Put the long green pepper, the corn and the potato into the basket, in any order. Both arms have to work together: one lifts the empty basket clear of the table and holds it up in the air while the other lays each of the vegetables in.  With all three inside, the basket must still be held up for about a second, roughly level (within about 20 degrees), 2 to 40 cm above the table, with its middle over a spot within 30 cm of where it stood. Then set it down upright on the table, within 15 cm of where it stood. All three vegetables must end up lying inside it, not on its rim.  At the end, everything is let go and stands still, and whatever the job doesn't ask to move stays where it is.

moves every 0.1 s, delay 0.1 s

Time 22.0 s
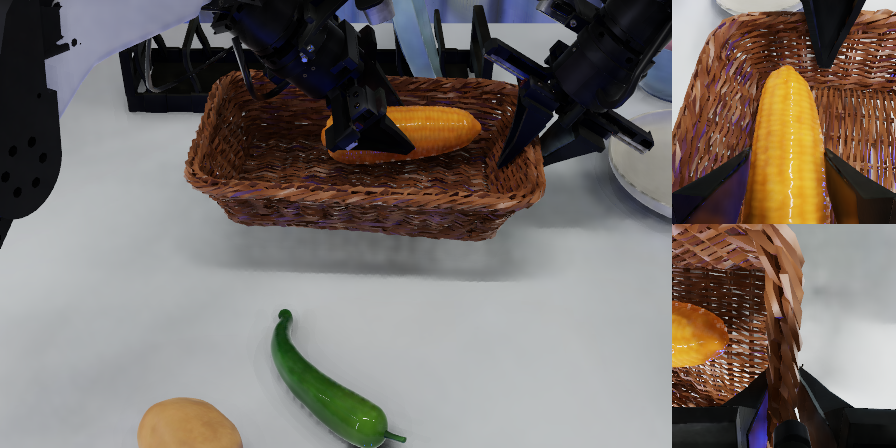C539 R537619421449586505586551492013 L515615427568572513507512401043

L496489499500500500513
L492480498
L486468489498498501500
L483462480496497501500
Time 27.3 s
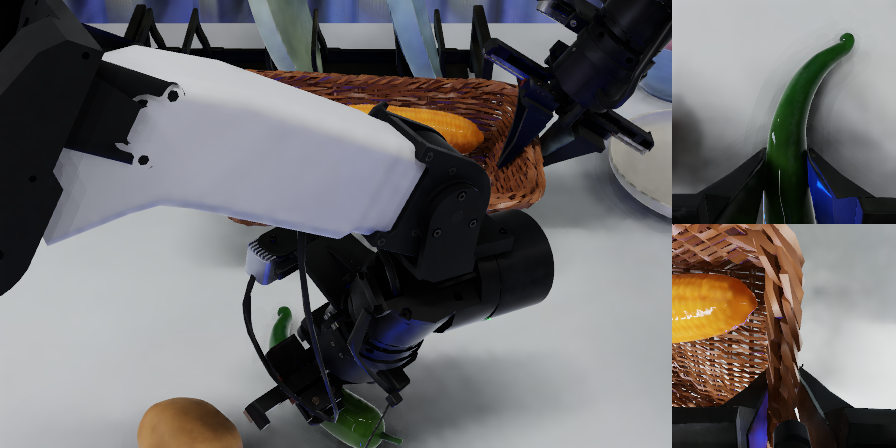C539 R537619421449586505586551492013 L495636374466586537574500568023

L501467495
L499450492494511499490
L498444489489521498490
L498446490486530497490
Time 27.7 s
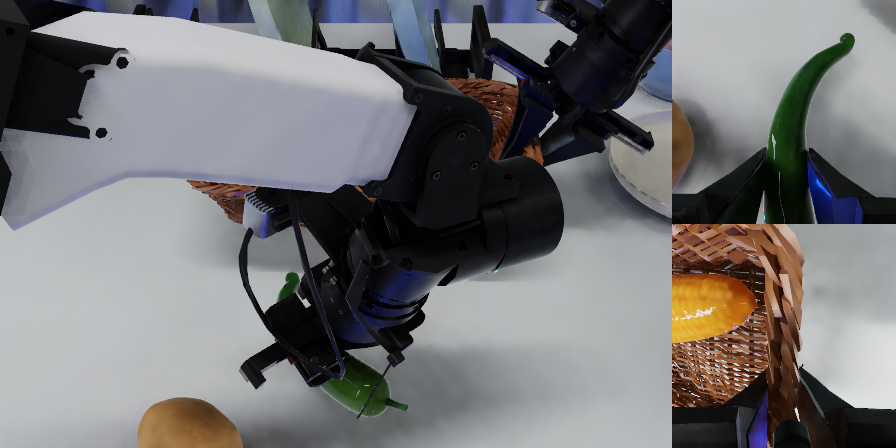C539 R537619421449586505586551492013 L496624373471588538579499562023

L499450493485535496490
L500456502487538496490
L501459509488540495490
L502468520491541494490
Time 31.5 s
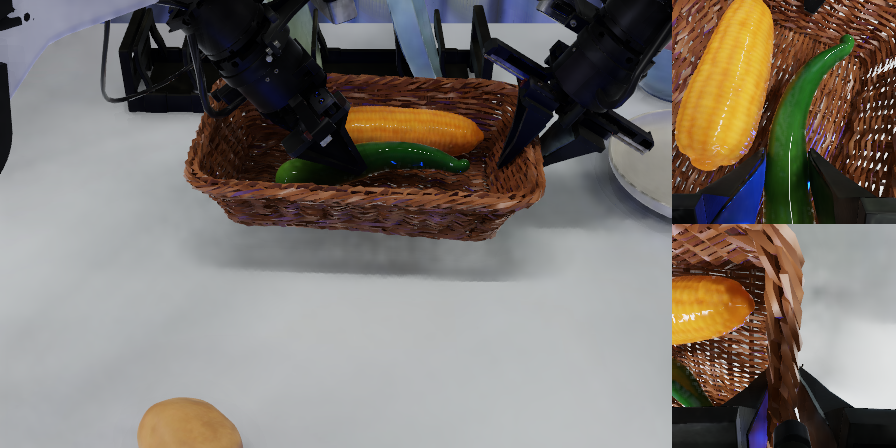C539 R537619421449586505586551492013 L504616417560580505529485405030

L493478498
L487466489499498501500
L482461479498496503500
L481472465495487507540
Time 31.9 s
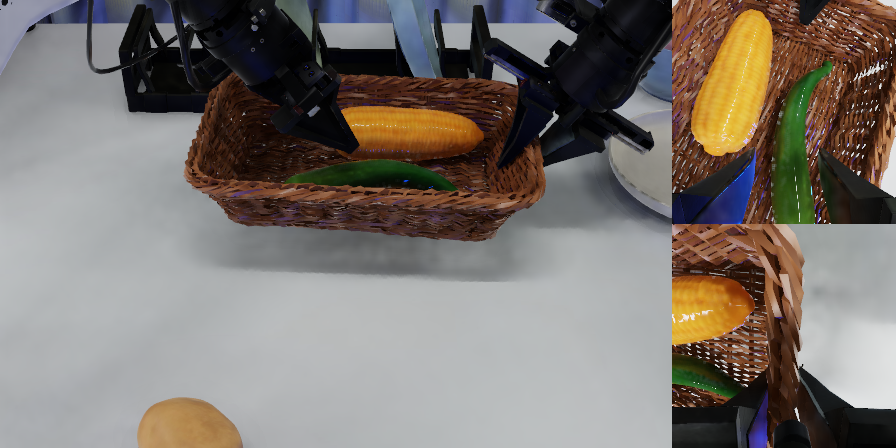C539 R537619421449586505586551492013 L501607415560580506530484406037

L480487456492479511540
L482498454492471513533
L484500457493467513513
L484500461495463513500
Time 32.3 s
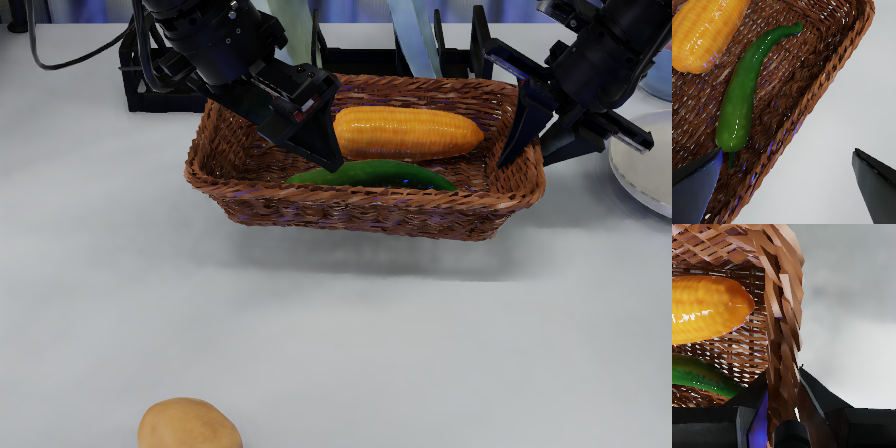C539 R537619421449586505586551492013 L494601398547588512556481419081

L483501462497461512500
L482503463499460511500
L483503464501459510500
L482504465504458509500
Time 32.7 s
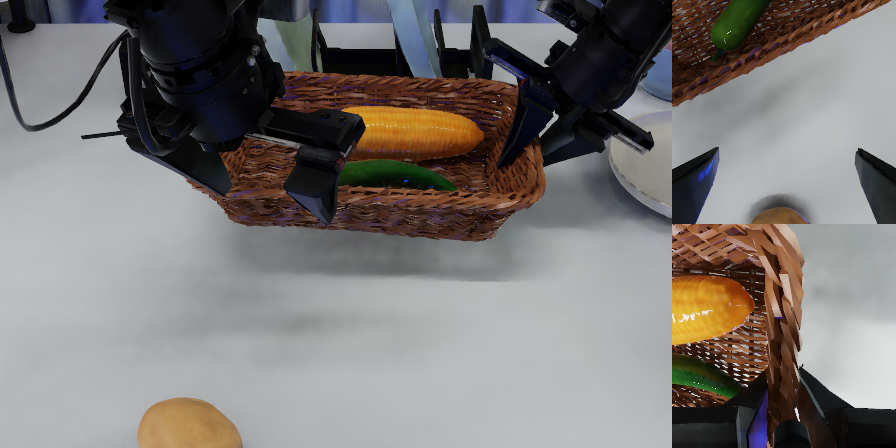C539 R537619421449586505586551492013 L490602382525594524587488453083

L480505463506458509500
L479507462509459507500
L479509461511460506500
L479511462512463505500
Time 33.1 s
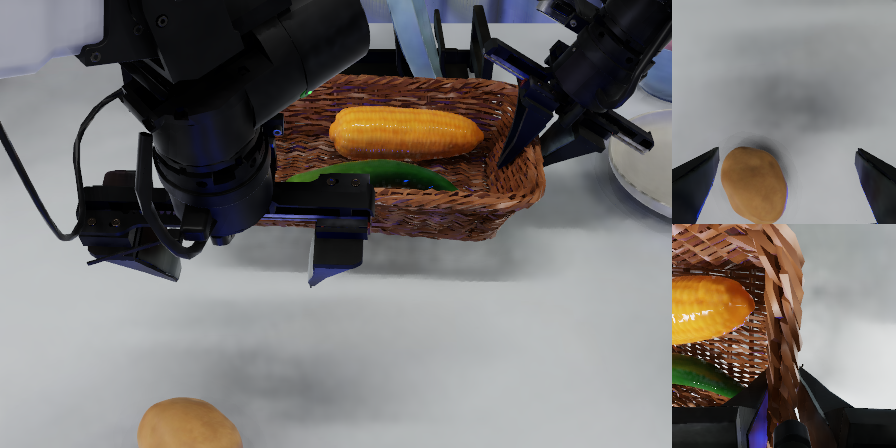C539 R537619421449586505586551492013 L485605366502593535600498498083

L478512462513466504500
L481509470512475503500
L483506479510482502500
L489501493507490502500
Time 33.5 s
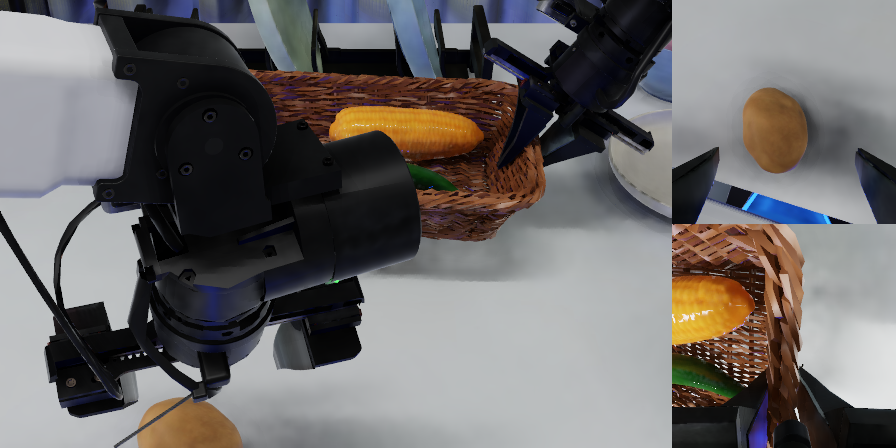C539 R537619421449586505586551492013 L480610352486589543595500533083

L492497500505496502500
L494496504504499502500
L495496504504500503500
L495497504504500503500
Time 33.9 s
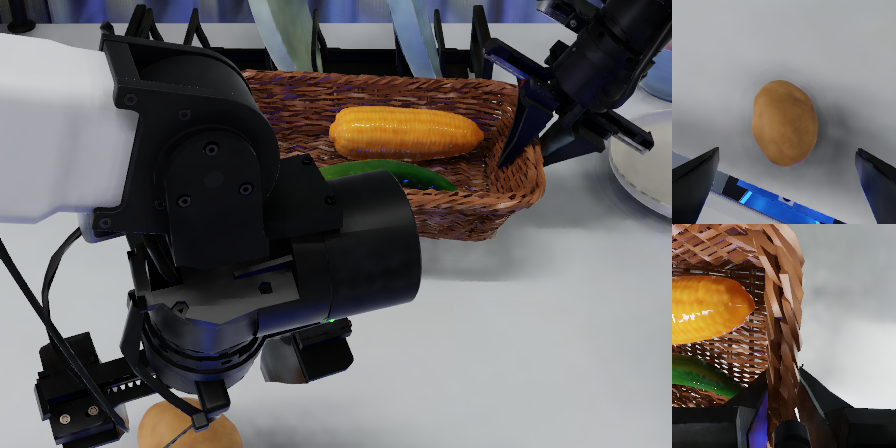C539 R537619421449586505586551492013 L479611350484589544592498539083

L495497504503500503500
L496498503502500502500
L497499501
hold
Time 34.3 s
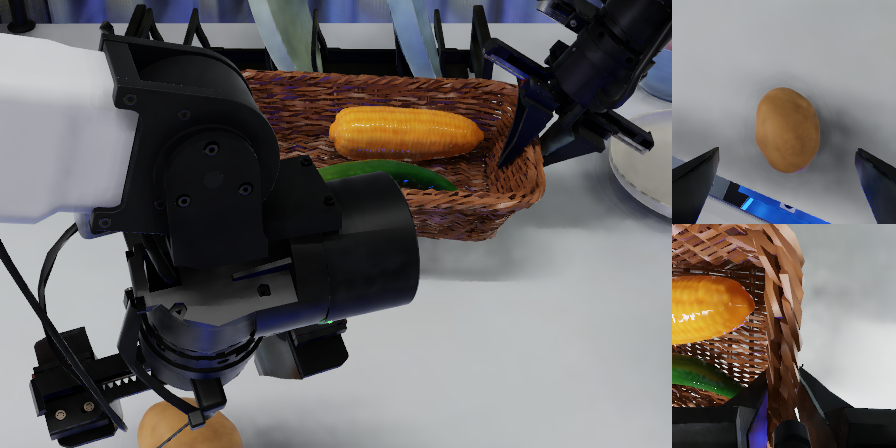C539 R537619421449586505586551492013 L478610351482587546592499539083

hold
hold
hold
L499512504
L499525509
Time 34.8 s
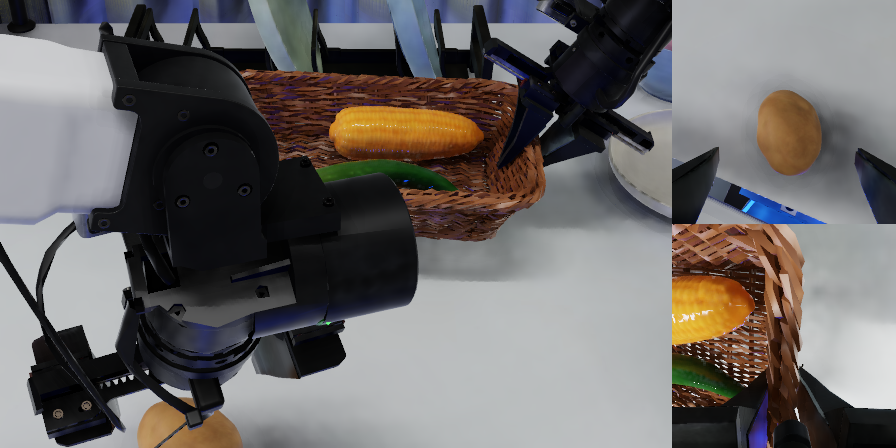C539 R537619421449586505586551492013 L477611351481587546592499539083

L499535513
L500539515
L501536514
L502531513
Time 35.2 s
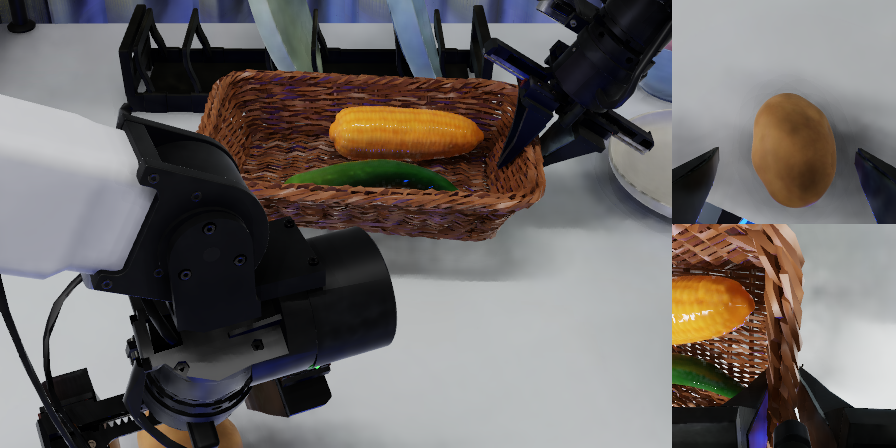C539 R537619421449586505586551492013 L475624355480587546592501539083

L502523510
L502517507
L503509504500501499460
L502504502500501499460
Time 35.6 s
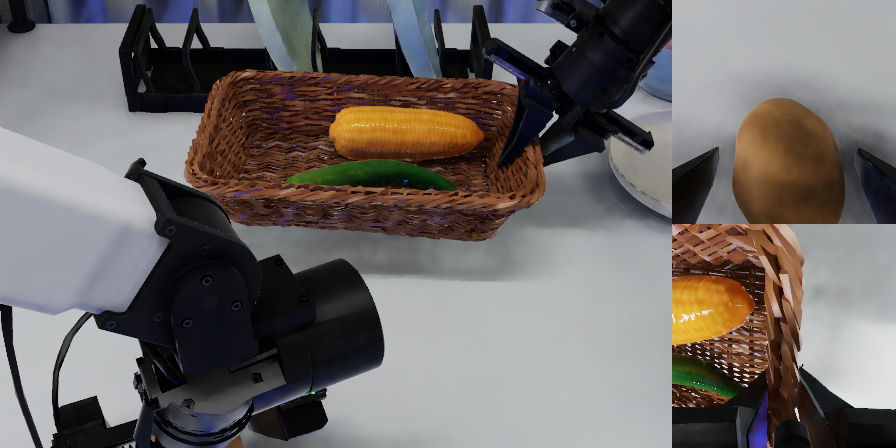C539 R537619421449586505586551492013 L475632358481587546592500539077

L502501501500501500460
L502501501500501500460
L501501501500501500460
L502501500500501500460
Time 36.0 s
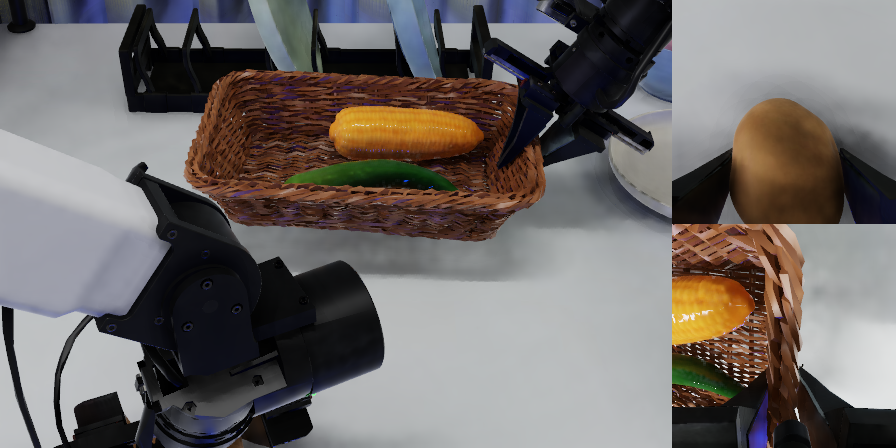C539 R537619421449586505586551492013 L475632358481587546592500538061

L501501500
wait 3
L501486504
L502472507
L502455515498507500490
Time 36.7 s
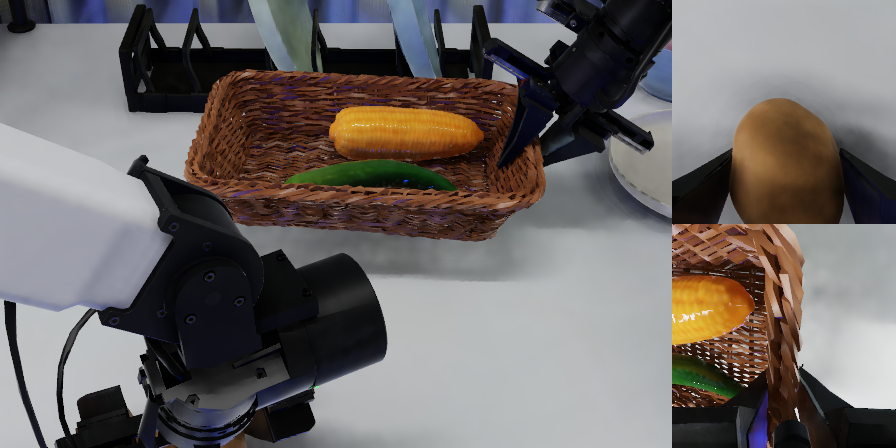C539 R537619421449586505586551492013 L476629359482586547593499538061

L501447519496515502490
L502449526495523503490
L504455528495527504490
L505463534495530504490
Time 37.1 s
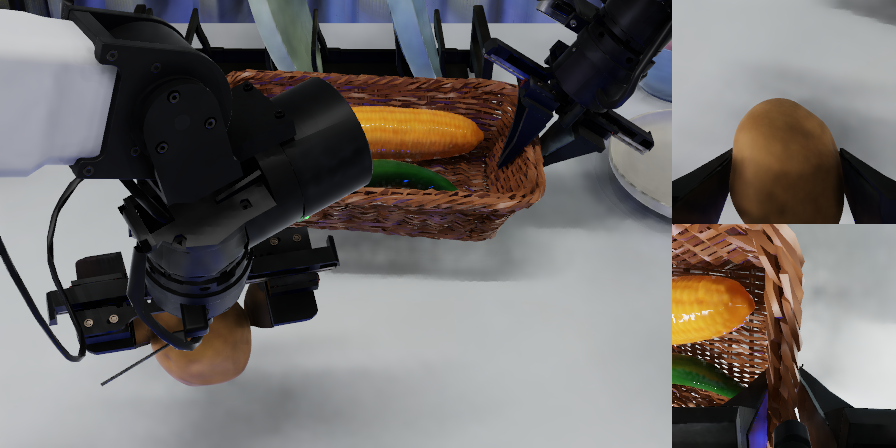C539 R537619421449586505586551492013 L477611368490588546598501521061

L507468537496532504490
L508477541498533504490
L510482542499534503490
L512486545501534502490
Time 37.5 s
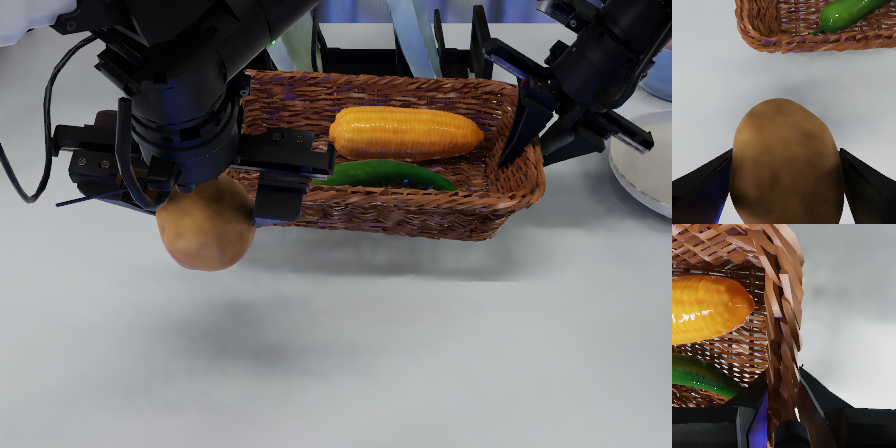C539 R537619421449586505586551492013 L479601383502590544599506484061

L513488547502535501490
L514489549504534500490
L514490550505533500490
L515493551506531500490
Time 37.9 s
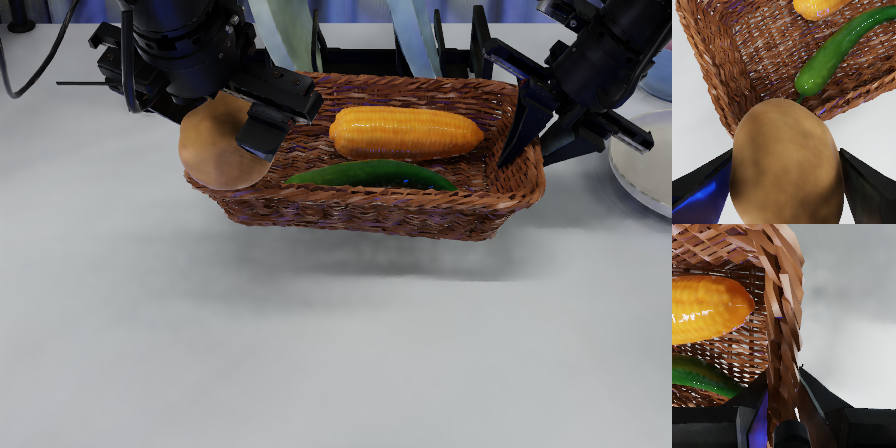C539 R537619421449586505586551492013 L482598401517589542585509448061

L516496552506530499490
L516510547506525499490
L515521541505520499490
L514529529503512499490
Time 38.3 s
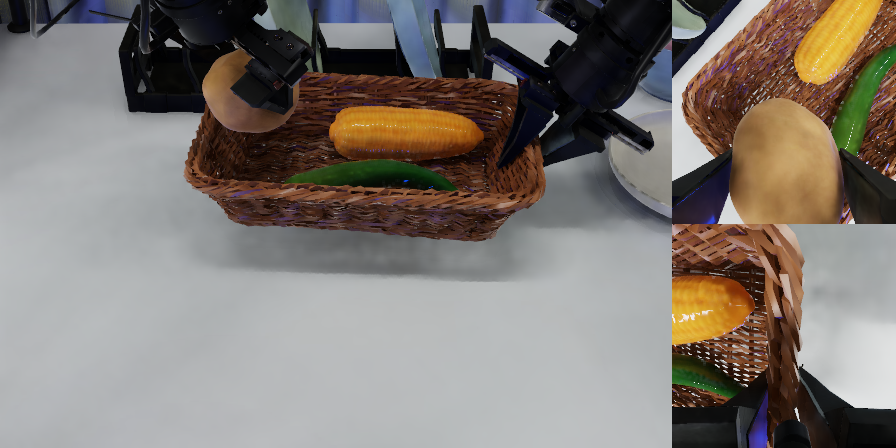C539 R537619421449586505586551492013 L485600420528587540564514424061

L514530521503507497490
L511523512502503497490
L509517508502502497490
L507506504501501497490
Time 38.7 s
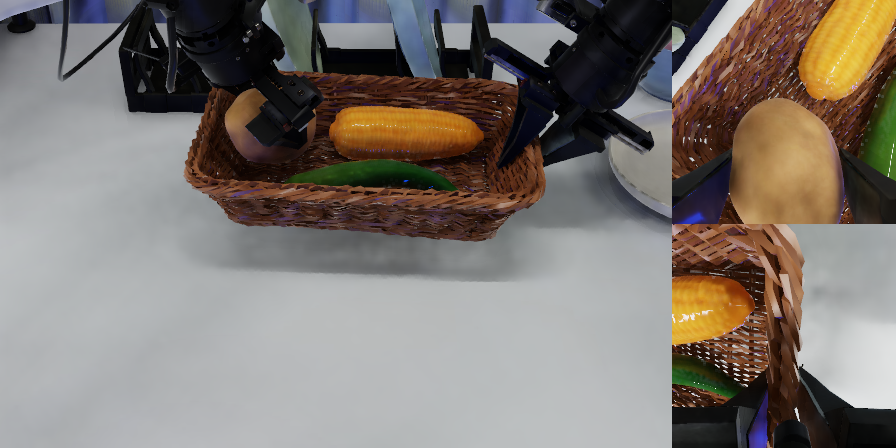C539 R537619421449586505586551492013 L488612426530587539558515420061

L506500503501501497490
L506497502501501497490
L506497502501501497490
L505497501501501497490
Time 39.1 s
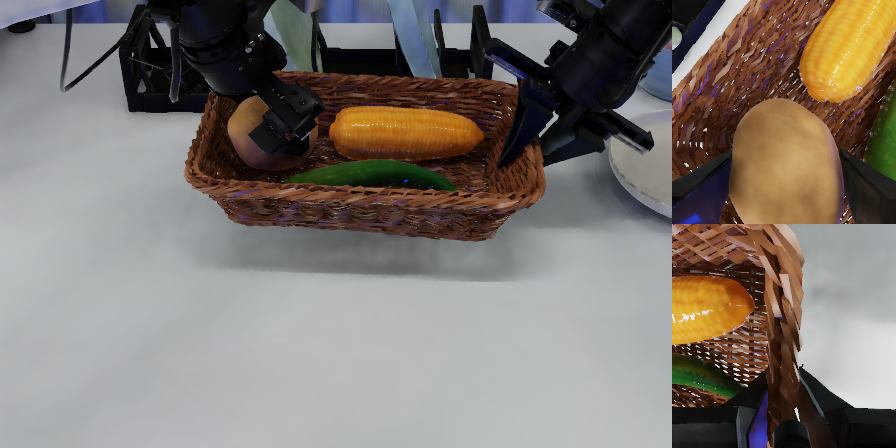C539 R537619421449586505586551492013 L488614427531587539558515420061

L505498501
L504498500
L503498501
L502499500
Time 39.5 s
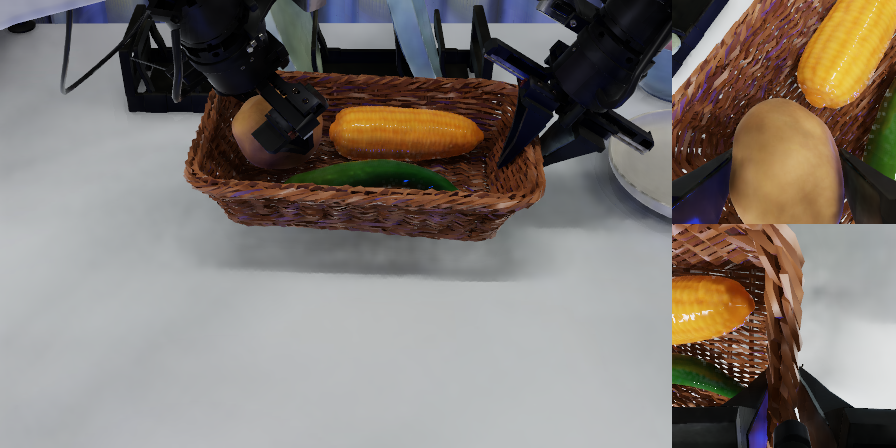C539 R537619421449586505586551492013 L489613427533586539558515420061

L501499500
hold
L500499500500500500515
L500499500500500500515
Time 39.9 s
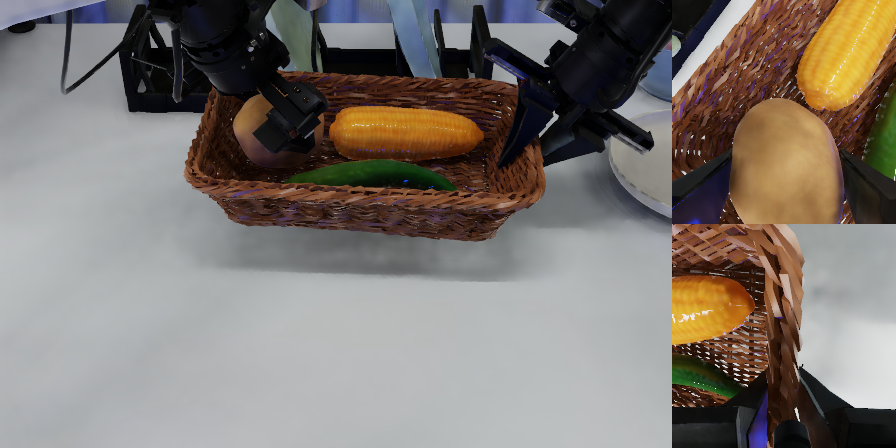C539 R537619421449586505586551492013 L490613427533586539558515420062

L498487497500500500513
L496476495
L489462483
L483456472
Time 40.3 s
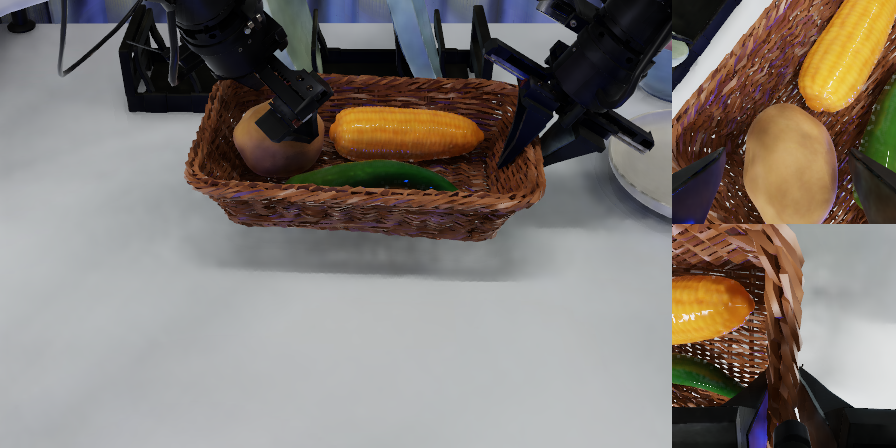C539 R537619421449586505586551492013 L489607426533585540558515420075

L473467455499499503500
L467484442498499504500
L464496438498499506500
L465496440500499505500
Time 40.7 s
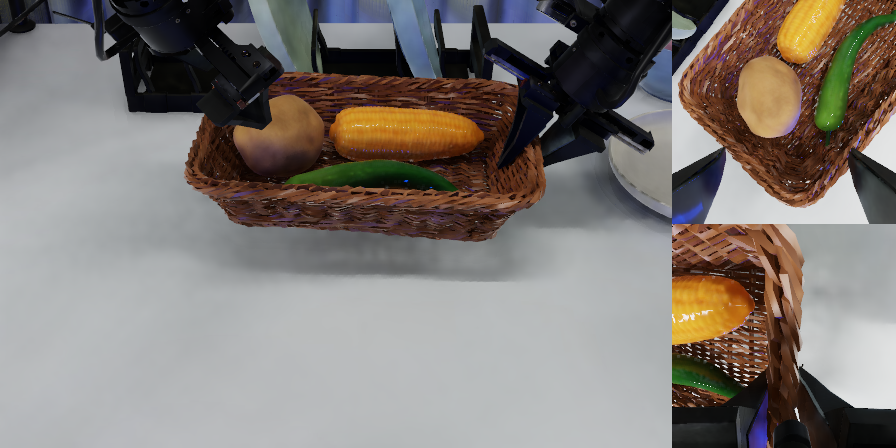C539 R537619421449586505586551492013 L479596409532586540558515420075

L473497454501500504500
L480497468
L489500484
L494501494
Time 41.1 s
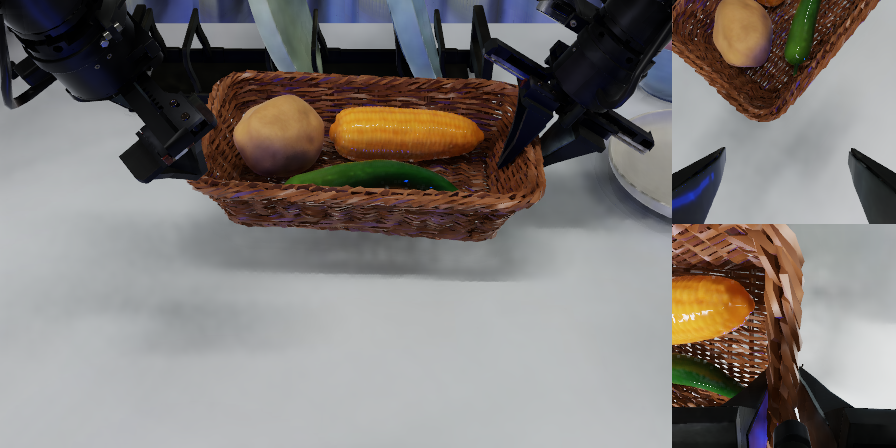C539 R537619421449586505586551492013 L471594392530587540558517420075

L497502499
L497502499
L497501499
L497501499
L498501499
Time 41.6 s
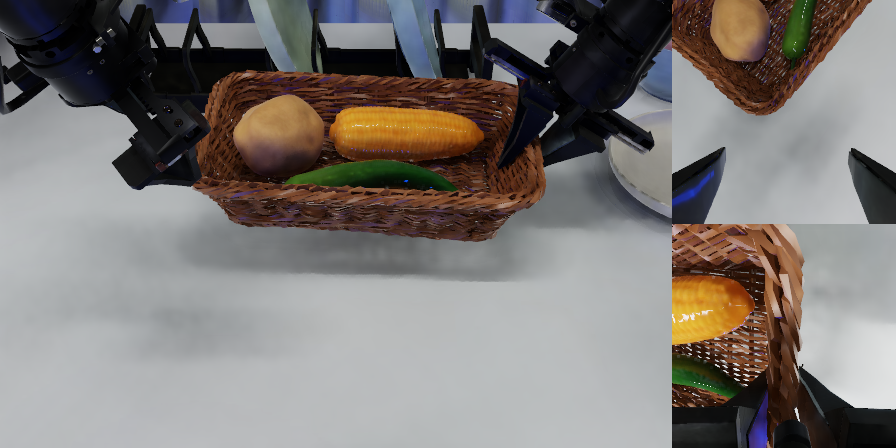C539 R537619421449586505586551492013 L470594392529587540558517420075

hold
hold
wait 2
R504503492
R507506483
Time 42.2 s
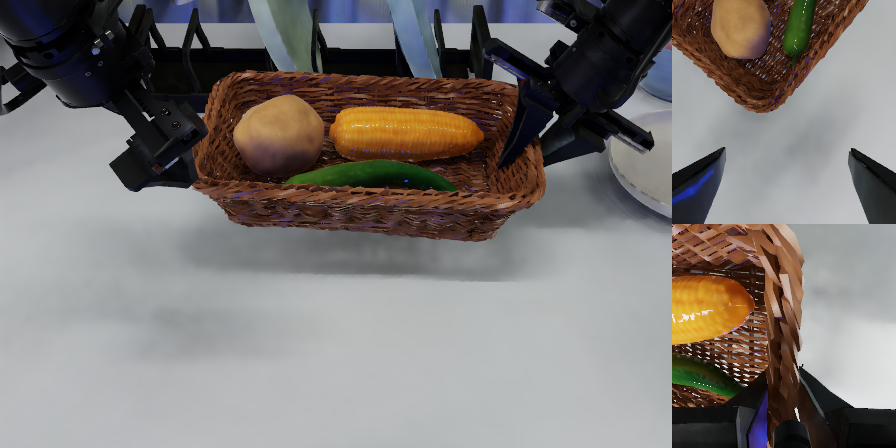C539 R537619420449586505586551492013 L470595391528587540558518420075

R511513478
R511518478
R508522485
R505521491
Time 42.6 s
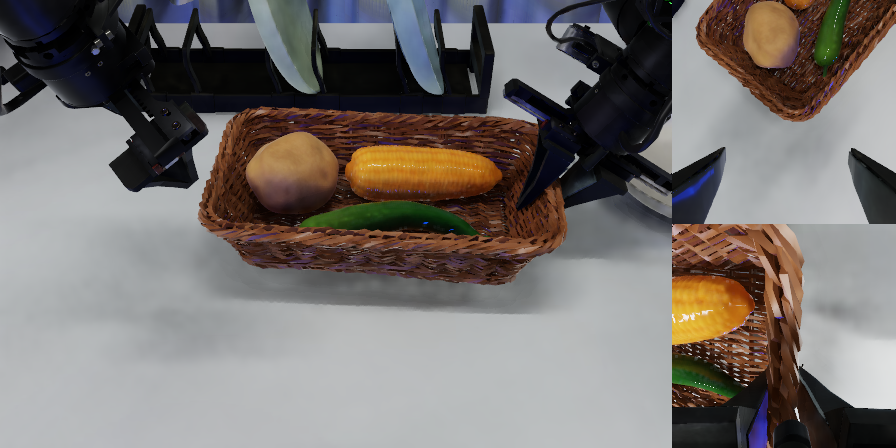C539 R540625412449586503586551491013 L470595391528587540558518420075

R502517498
R501513500
R501507502
R501503501
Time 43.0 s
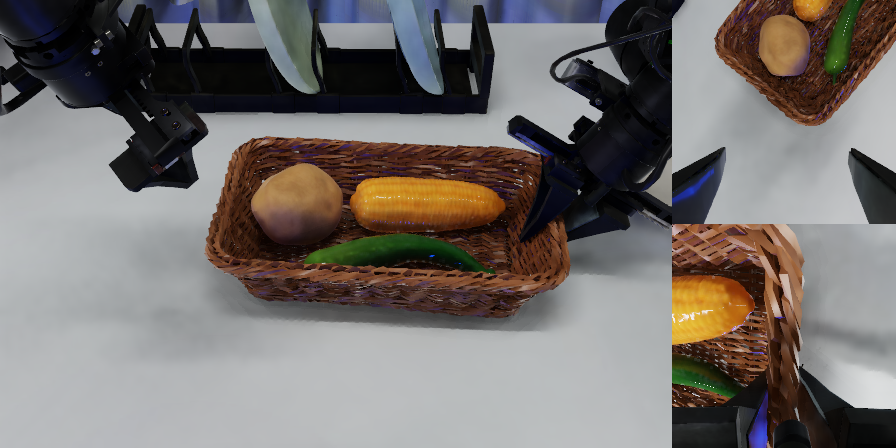C539 R541630410449586505585551492013 L470595391528587540558518420075

R501502500
R500502500
R500502500
R500502500
R500502500
hold
R501501499500500500524
R501500499500500500524
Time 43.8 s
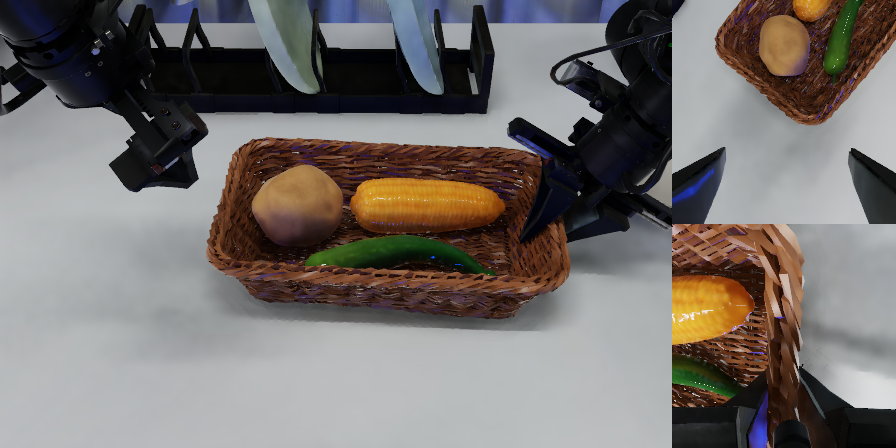C539 R541630410448585505585552492015 L470595391528587540558518420075

R503502499500500498519
R507505499499500495500
R511498499499500495500
R512490499499500497500
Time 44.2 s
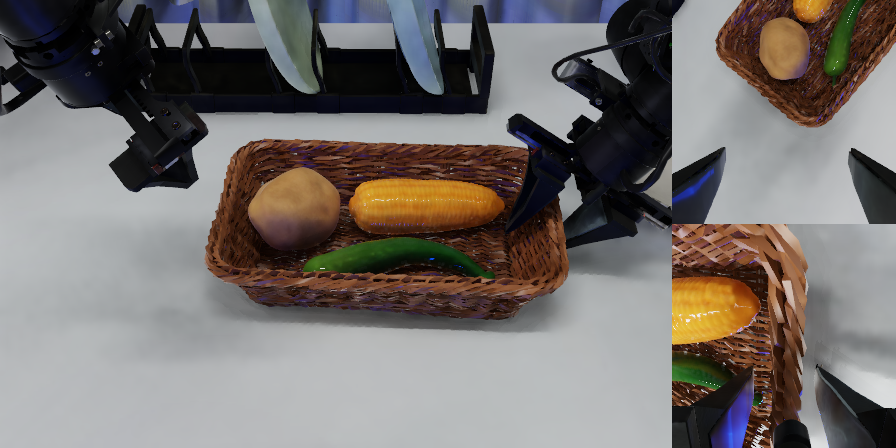C539 R540630410447585505584553493036 L470595391528587540558518420075

R517477499
R520468498
R521458497500500499524
R519455496500500499524
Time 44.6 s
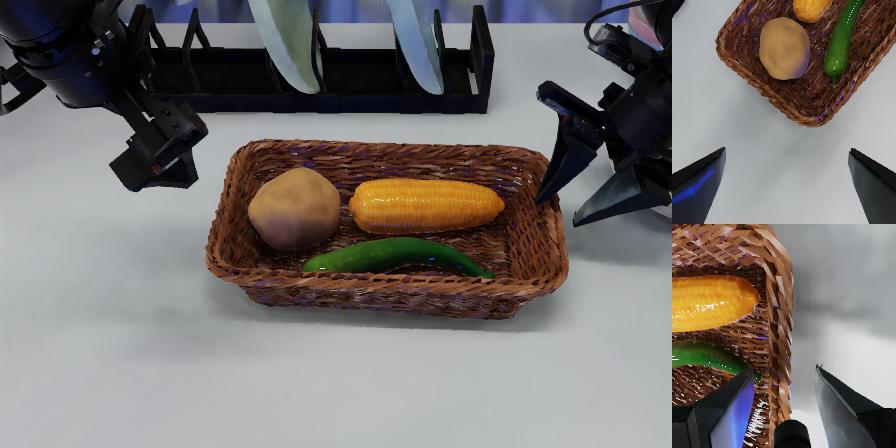C539 R547621411448585506585552493041 L470595391528587540558518420075

R513463496499500499513
R509473495
R504488495
R503497497
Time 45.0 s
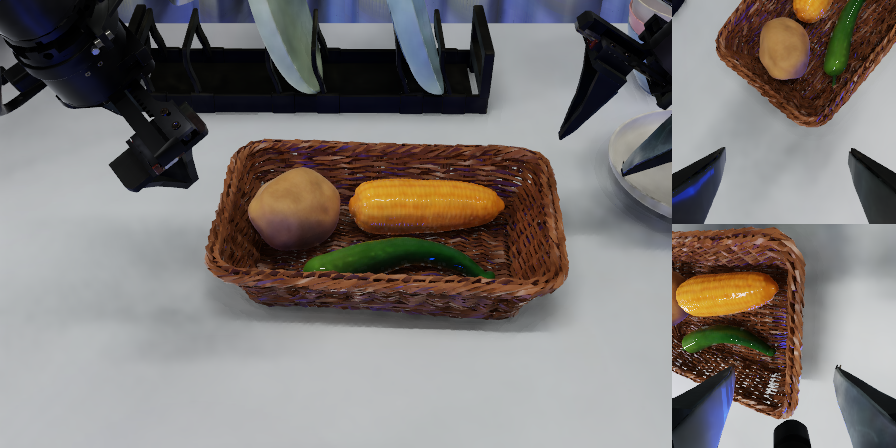C539 R551607410448585506585552493060 L470595391528587540558518420075

hold
hold
hold
hold
hold
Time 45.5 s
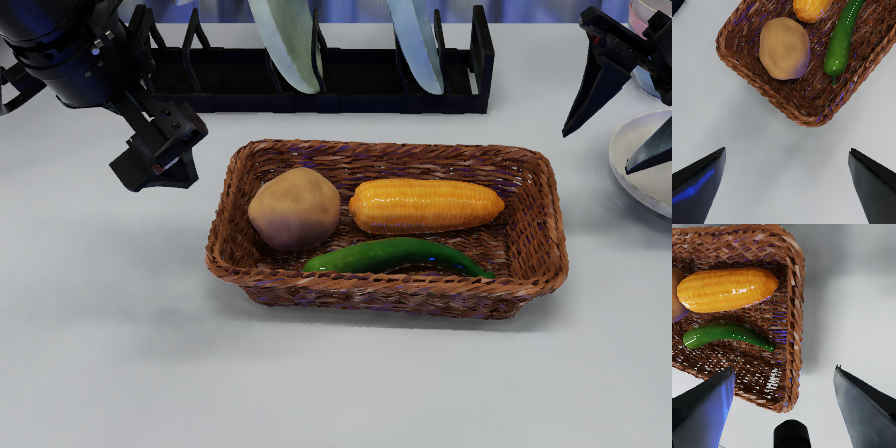C539 R551607410448585505585552493060 L470595391528587540558518420075

hold
hold
hold
hold
